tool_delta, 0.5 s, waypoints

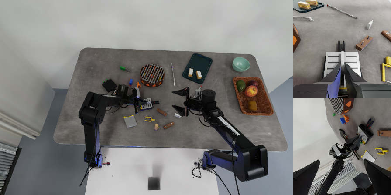R 164 787 432, -81 36 46, 10 86 -49, 87. L 10 945 493, 86 50 13, 16 -2 -99, 5. Camera 979, 2 87 49, 100 -2 0

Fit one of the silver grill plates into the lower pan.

R500500500500500500501 L493498503502500501495
